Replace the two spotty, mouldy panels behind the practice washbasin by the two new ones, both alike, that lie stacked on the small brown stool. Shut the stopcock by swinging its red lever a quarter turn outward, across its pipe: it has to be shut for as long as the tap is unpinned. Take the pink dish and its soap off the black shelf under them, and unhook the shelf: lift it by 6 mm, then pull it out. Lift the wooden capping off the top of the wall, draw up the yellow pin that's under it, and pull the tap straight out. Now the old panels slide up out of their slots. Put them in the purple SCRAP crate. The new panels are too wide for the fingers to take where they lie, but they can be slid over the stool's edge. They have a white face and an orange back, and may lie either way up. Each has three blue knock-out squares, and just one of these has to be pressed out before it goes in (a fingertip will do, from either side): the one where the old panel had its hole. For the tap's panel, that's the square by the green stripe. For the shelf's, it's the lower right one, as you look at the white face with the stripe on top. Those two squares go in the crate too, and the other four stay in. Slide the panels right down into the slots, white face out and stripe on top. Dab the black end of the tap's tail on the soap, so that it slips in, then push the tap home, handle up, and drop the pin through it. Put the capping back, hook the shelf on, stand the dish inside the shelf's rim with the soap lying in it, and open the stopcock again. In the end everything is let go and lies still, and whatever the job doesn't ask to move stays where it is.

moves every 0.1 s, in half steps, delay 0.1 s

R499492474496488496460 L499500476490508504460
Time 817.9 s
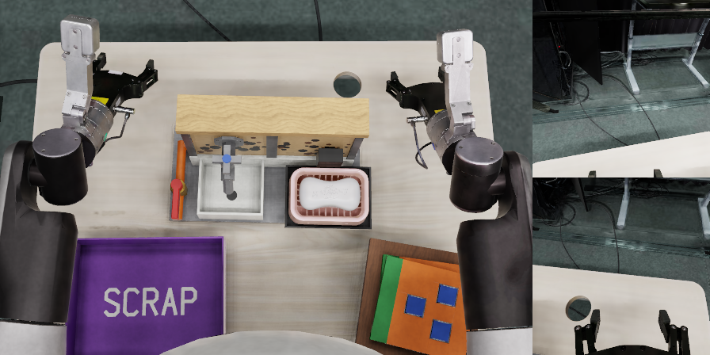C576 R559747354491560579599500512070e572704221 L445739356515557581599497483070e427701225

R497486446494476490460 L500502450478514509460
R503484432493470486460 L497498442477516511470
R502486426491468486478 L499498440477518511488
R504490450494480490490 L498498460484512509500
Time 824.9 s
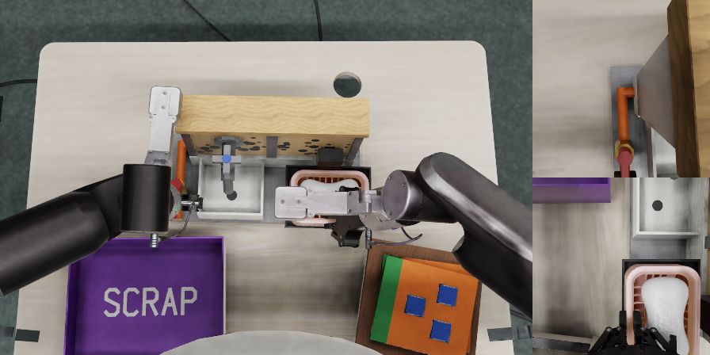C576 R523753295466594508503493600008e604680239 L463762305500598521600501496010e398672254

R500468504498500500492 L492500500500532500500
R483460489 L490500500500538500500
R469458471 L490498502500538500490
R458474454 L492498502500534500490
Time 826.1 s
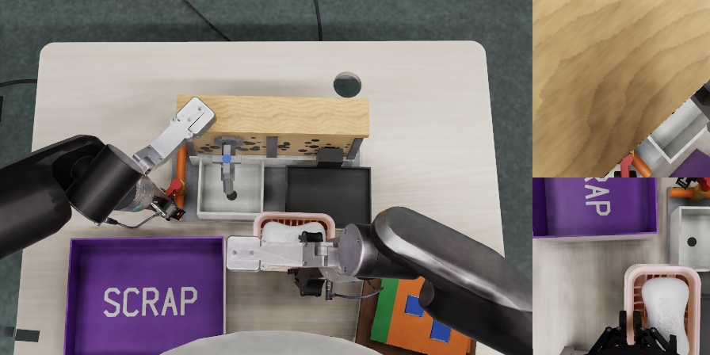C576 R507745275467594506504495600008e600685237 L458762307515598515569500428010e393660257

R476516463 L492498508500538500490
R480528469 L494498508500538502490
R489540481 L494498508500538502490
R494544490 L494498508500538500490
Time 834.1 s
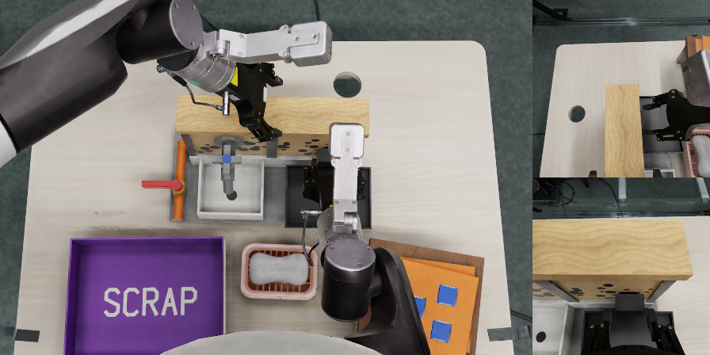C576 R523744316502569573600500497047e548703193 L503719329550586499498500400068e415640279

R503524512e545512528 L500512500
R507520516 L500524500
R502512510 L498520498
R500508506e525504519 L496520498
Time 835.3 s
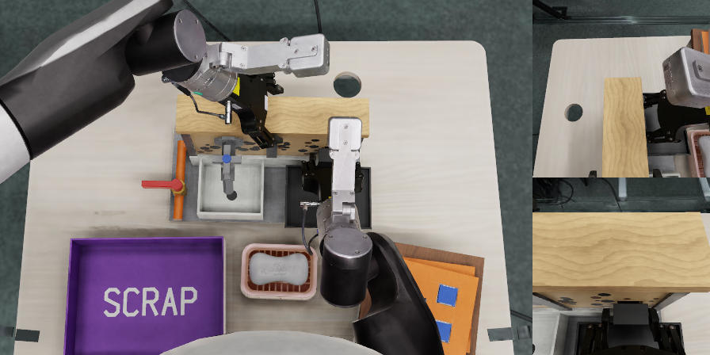C576 R523750320502569573600500498047e560705201 L503727329551586499498500400068e416644279

L496504500
L496504500
L496502500
L496502498
L496502498
L496502498
L496502500
L496504500
L496502500
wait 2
R500500500500500500478 L498502500500502500474
R500500500500500500478 L498502500500502500474
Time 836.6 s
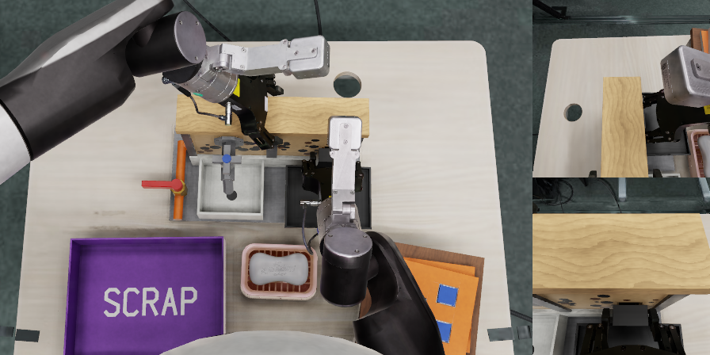C576 R523750320502569573600500497041e560705202 L503727329551586499497500400061e416644279

R500500500500500500485 L498500500500500500482
R500500500500500500488e510500506 L498500500500500502488
R500496500496500500488e509500512 L500500500500500502488
R500492502492500498488 L500500500500500500488
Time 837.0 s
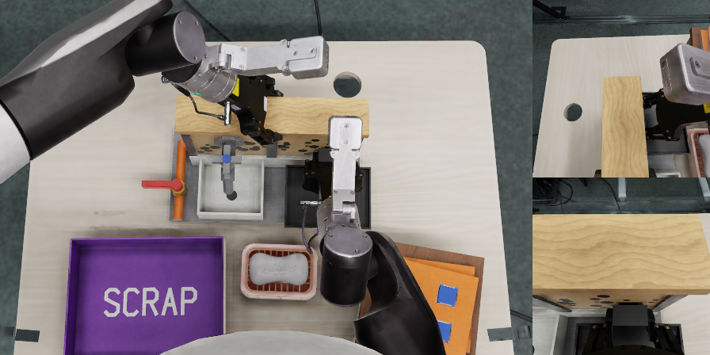C576 R523750320502570572600500497038e561705203 L503727329550586499497500400055e416644279

R500488502492500498490
R500486502494500500490
R500490498e512500509
R500494494e520500507
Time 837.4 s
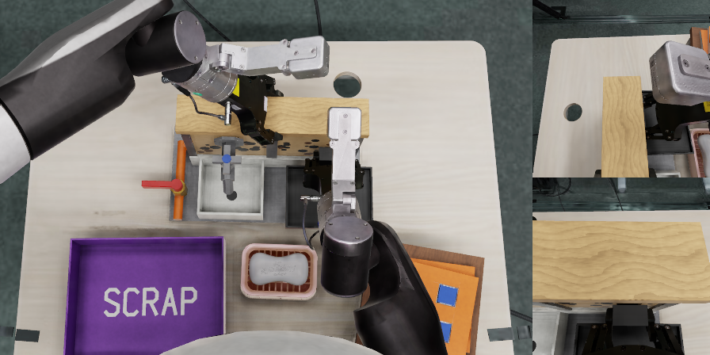C576 R523748319502573568600500497038e560705205 L503727329551586499497500400055e416644279

R502496490
R499498486
R499500482
R499500482500504500490
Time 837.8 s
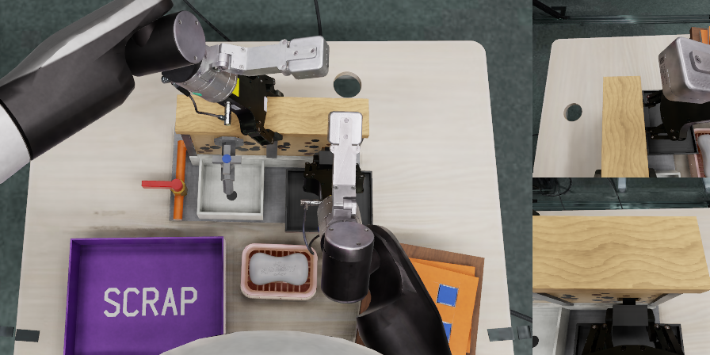C576 R523748317502573568600499497038e562705204 L503727329551586499497500400055e416643279

R497500482500508500490 L498476500
R491500480500512502490e494500492 L498450500
R481494477500510502490e496500494 L470450505500484500490
R475490473500506500490 L440466511500470500490
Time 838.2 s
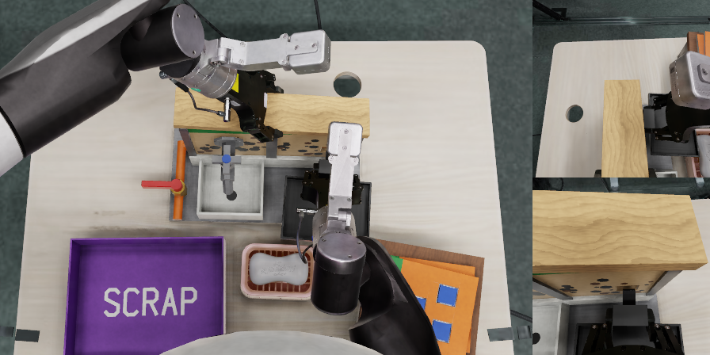C576 R523748314507573568600499491038e561705202 L503722328551586500499500400056e414642278

R479492481 L441486515500476502490
R487472487 L437498517502474502490
R496446492e498500502 L433500513502468502490
R494454494e500500506 L438504511498474502490
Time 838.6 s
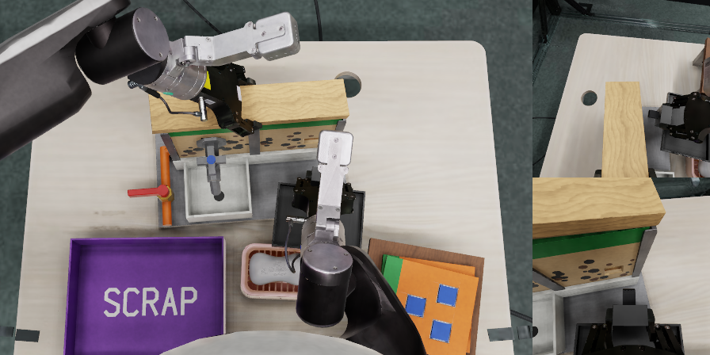C576 R520742310508573567599499488038e560705200 L489719331549586512522501402056e403641272

R512458499502496500490 L450502504498476500490
R528456495500494500490 L438502507500468500490e456524460
R528466497 L448502505500476498490e464522466
R544486498500494500490 L452502502498476498490
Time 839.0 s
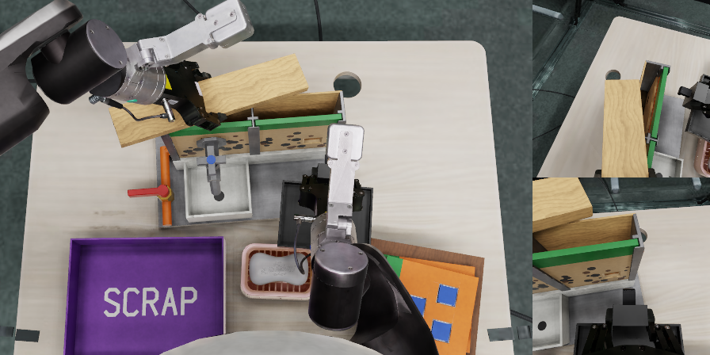C576 R523734309506573568600500491038e564704200 L478720333546586520539501408055e395644265

R564496497500490500490 L440500507500468498490
R560498499502494498490 L450500506500476500490
R556498497500492498490 L450502504498476500490
R564498497500490500490 L440500507500470498490
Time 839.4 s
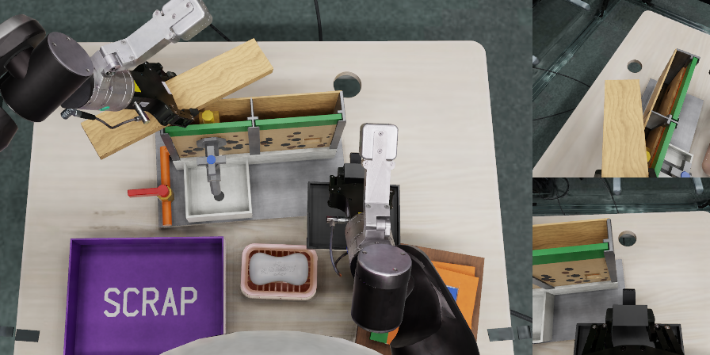C576 R532734309500573568600501499038e574702198 L468719335541586529556501417055e389646259

R560498499500494496490e572476498 L448502505500476500490
R553500509500488496490e581470512 L450502504500476500490
R557498523502480498490 L440500507500470498490
R555496521502488498490 L448502505498476500490
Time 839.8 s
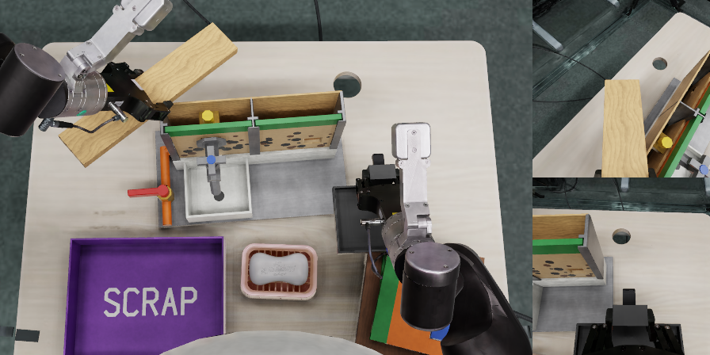C576 R543734310493573568600501509038e588697199 L455720337535586537572501431055e385648253

R541500524502486496490 L450506504498476500490
R530504533500480500490 L442506507500470498490
R534500532502486498490 L446508505500476500490
R530498533502486498490e548466532 L452518504500480500490
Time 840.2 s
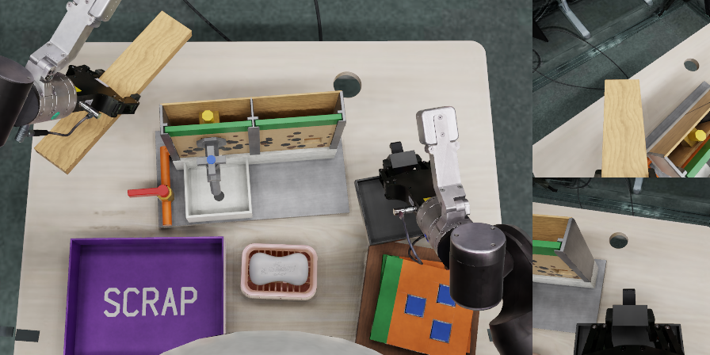C576 R550735315486573567598500519038e600690204 L444721338527586543583501445055e382649248

R524504531500482498490e548462536 L446528509500478498490
R532502534502484496490 L434534509500474500490
R526510533502484498490 L444544507500480500490
R523520529502484498490 L456554504500488498490
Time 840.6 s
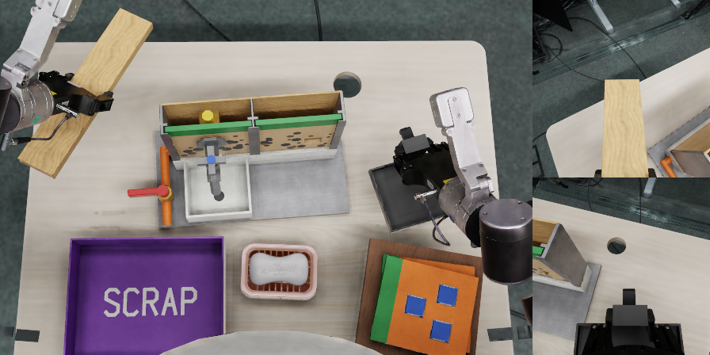C576 R554737321478573565595501532038e608684210 L433728340521586547591501459055e380650245

R525526529502484498490 L456562504498490500490
R519516519500490498490 L470546501498492500490
R517524513500494498490 L482548501
R508538510500492500490 L484560503
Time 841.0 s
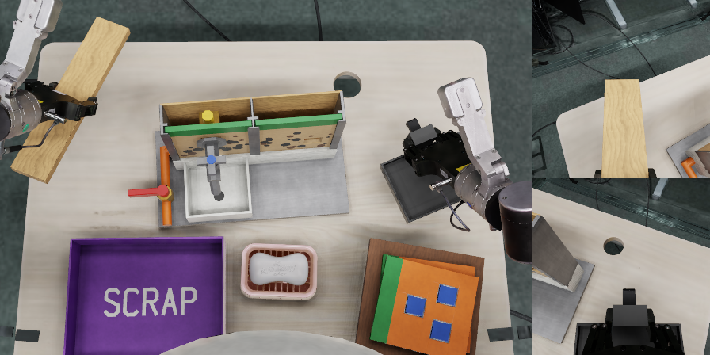C576 R557741325473573563592500540038e611680214 L426738341519585548593500463055e381653245

R510548508500492500490 L478572501
R506532508500494500490 L488552501
R506534506500494500490 L490552500
R504538506500494500490 L488562503
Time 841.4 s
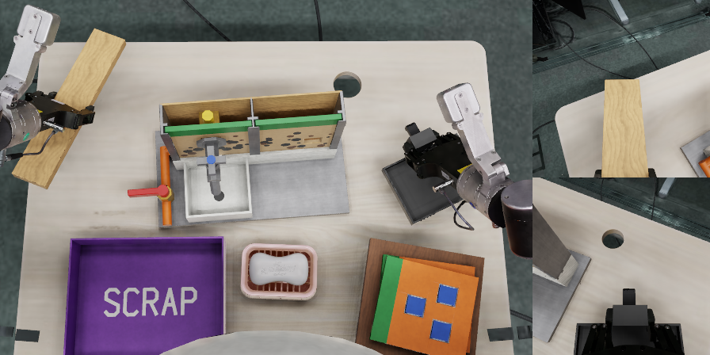C576 R559750327470573562590500544038e611680216 L422749342519585548593501463055e383657246

R504546504500496500490 L486572499
R500532506500496500490 L492554498
R498528502 L498544498
R498524504 L502542500
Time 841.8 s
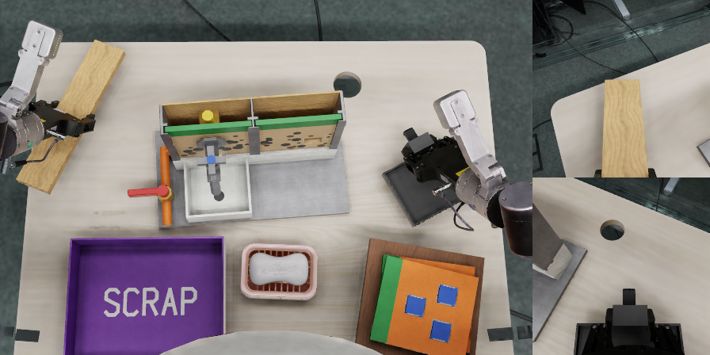C576 R560758327469573560588499547038e609682218 L420761342518586548593501464055e387661248

R496524500 L504540498
R498518500 L504532498
R498514502 L502524500
R496512502500498502490 L502520500
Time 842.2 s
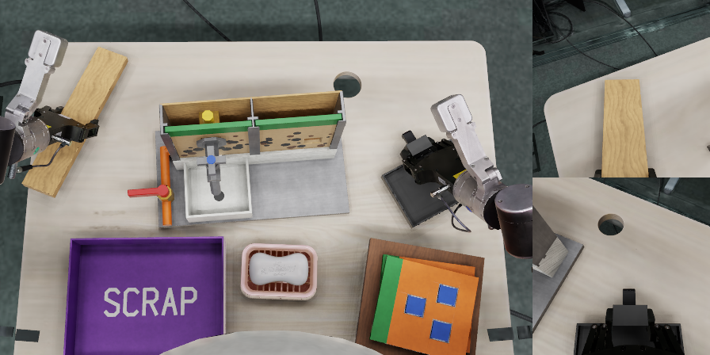C576 R561762327469574560588499547038e608683219 L420767342518586548593500464055e389664250

R496508502 L504518500e510518500
R498508502 L504518496e510518498
R496508502 L504518496
R494508500 L504518496
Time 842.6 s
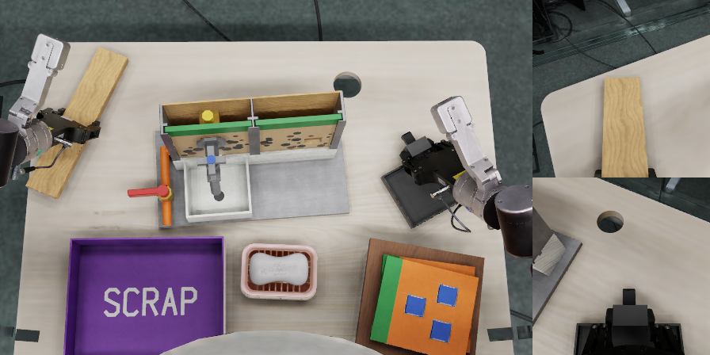C576 R561764327468573560588500547038e607684219 L420770343518586548593501464056e391666250

R496506500 L504514498
R496502500 L504510496
L504506496
L504504496
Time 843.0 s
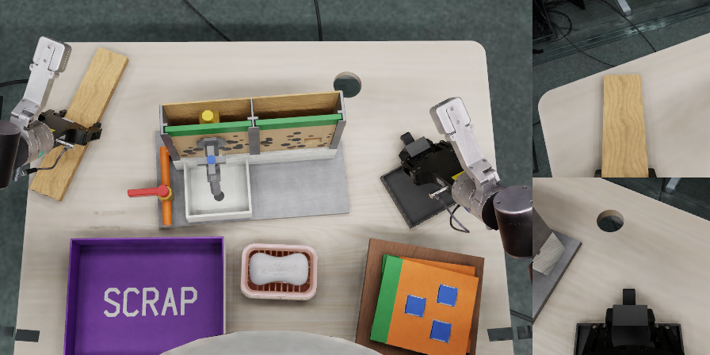C576 R561765328468573560588500547038e607684219 L420771343518586548593500464056e392667250

L504504496
L504504496
L504504496
L504504496
L502504496
L502504498
L502502498
L502502498
L502502496
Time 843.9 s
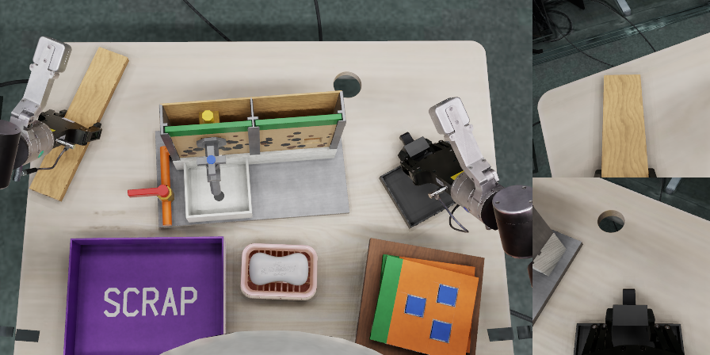C576 R560765328468573560588500547038e607684219 L420772343518586548593500464055e392667250

L502502496
R500500500500498500524 L502502498498500500514
R500500500500498500524 L502502498498500500514
R504498504502500498519 L502500500500500500512
R506496504502502498505 L500496502
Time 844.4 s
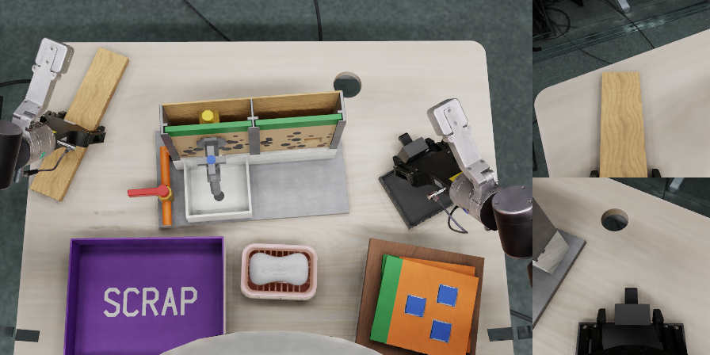C576 R559765327467573559588501548060e608684219 L420772342518586547593500463068e392667250

R510470496 L500496502
R513446487 L496496504
R510432492500494494500 L496498504
R498430496497486488500 L496498504
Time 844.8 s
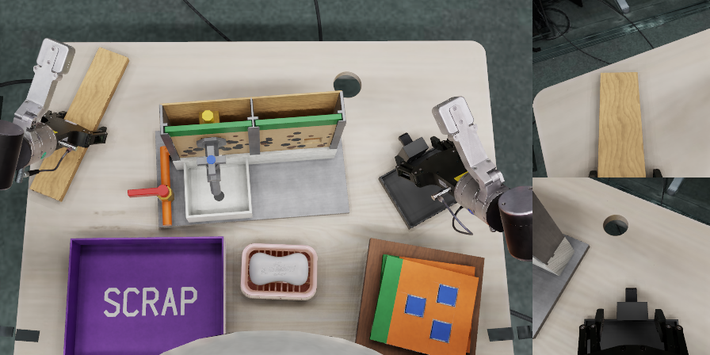C576 R560757324467574558587500549061e610680218 L420772342518586547593500463068e392668250

R492430504497484488500 L498496504
R485428513497482488500 L498496504
R479428515495478486500 L498496504
R481436519499482486500 L498496504
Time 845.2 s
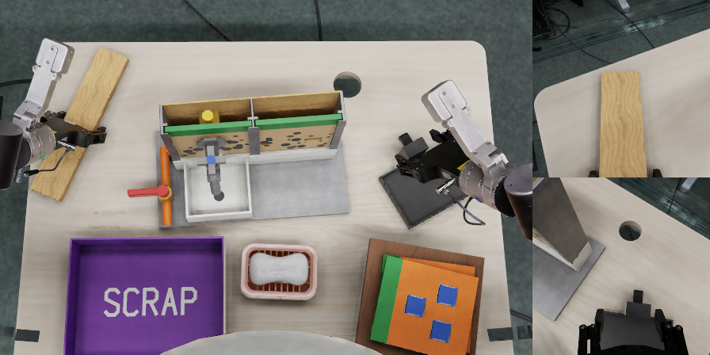C576 R556746324466579550580497560061e614675222 L420772342518586547593500463069e392668250

R483436521499482486500 L498496504
R477434513495478486500 L498496504
R483434521499482488500 L498496502
R479436521499482486500 L498498502
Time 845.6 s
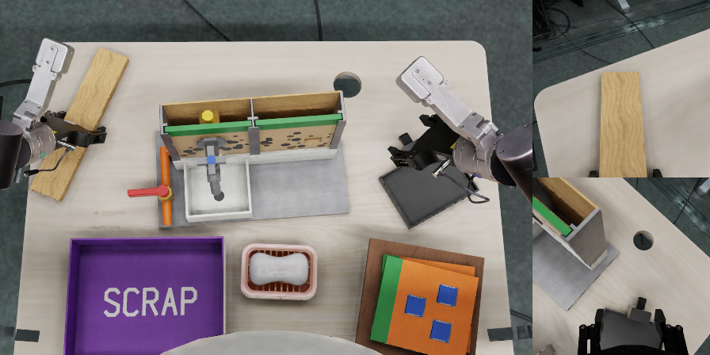C576 R551735325466585541570493571061e614671231 L420772342518586547593500463069e392667250

R473434515495478482500
R473440519499482488500
R465446522499480488500
R455452514493476484500
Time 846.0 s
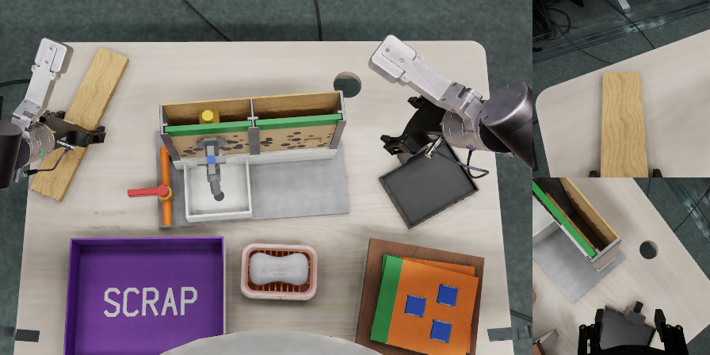C576 R545725326470590532558490581061e613666242 L420772342518586547593500463069e392667250

R465458518500484490500
R459468520501484488500 L502470500
R446480511493476484500e462456574 L502444500
R451476512498480490500e469458560 L498450504
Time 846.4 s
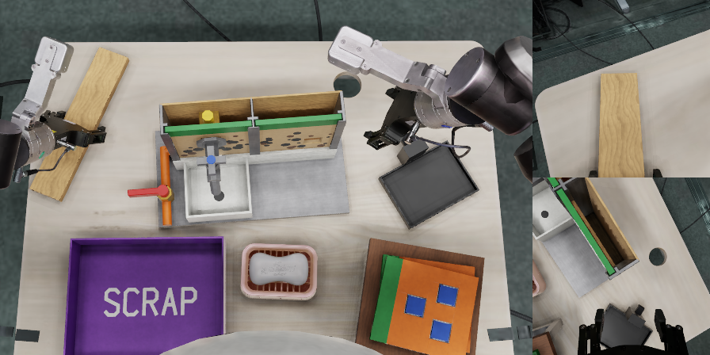C576 R536720327474594523544490589061e608660254 L420769341519586547593500463069e390666249

R461482518502486490500 L505454486506498500500
R452494510497484488500 L514448467508496498500
R440494509495480488500 L518444457508496498500
R463492512500488492500 L511466469
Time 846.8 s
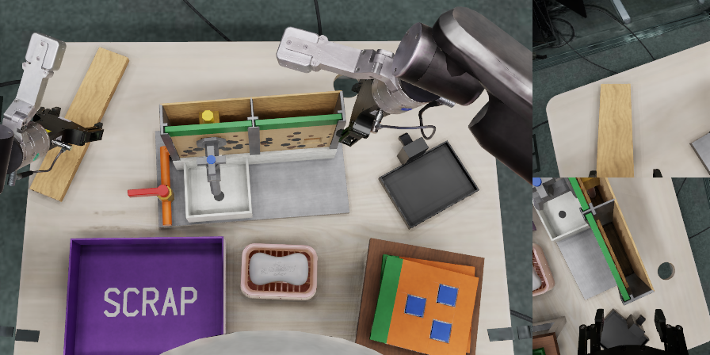C576 R526718327479596516532491594061e600654265 L422758338518584551594501465069e384661244

R465492512500488492500 L514470465504498498500
R456498508497484488500 L520462455508496498500
R442496509497480488500 L523458445510496498500
R458494510498488492500 L516474459506498498500
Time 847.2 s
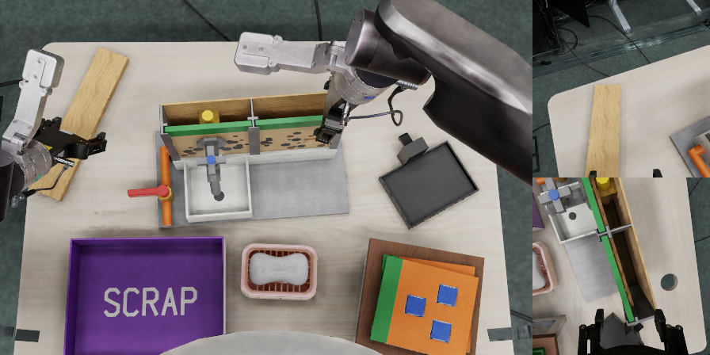C576 R516718328485598510519493598061e589649274 L427749329518580557595501468069e378656236

R460494510498488492500 L518474459506498498500
R454496508498484490500e440456533 L524464453510494498500
R442496509497480488500e426450534 L531462444510494496500
R465492516502486490500 L520476459504498498500
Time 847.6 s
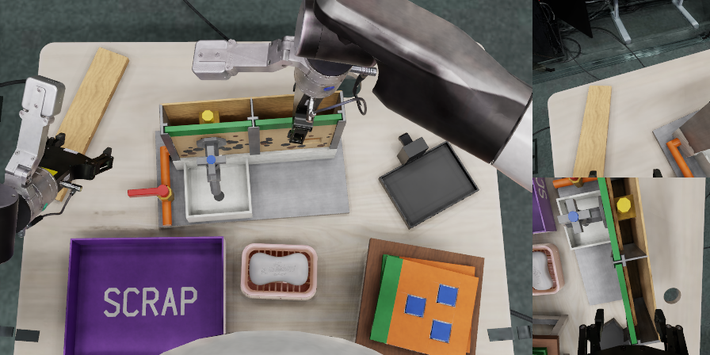C576 R508719328490599505510496599061e579644280 L431743322518576562596502471069e375653230

R460496510500488492500 L526480461504498498500
R452502508496484490500 L538474456508496498500
R442500507495482488500e409464514 L548476448508496496500
R460498508500488492500e432464507 L534484462506498498500e499506484
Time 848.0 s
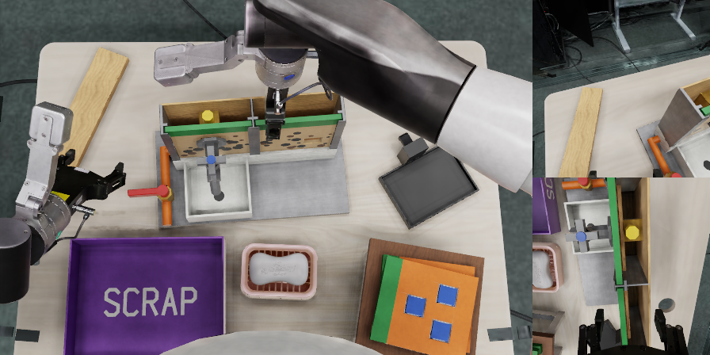C576 R498719328496600501498499600061e566639284 L438737314518572567596501474069e374651226

R483510513504494496500 L531490470504498498500e501514488
R494526510502496498500 L531492474506498498500
R494532502 L533492476
R496528502 L527496479502498500500
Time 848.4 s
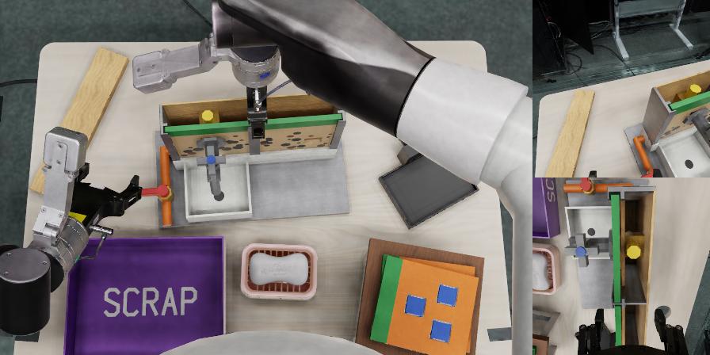C576 R494723329499600501493499600061e557636284 L444734308517569570597501475069e374653224

R498522502 L521496485
R498518502e486496501 L521498485502500498500
R498516502500498500500e486492501 L515496489
R500508510 L513498487502500500500
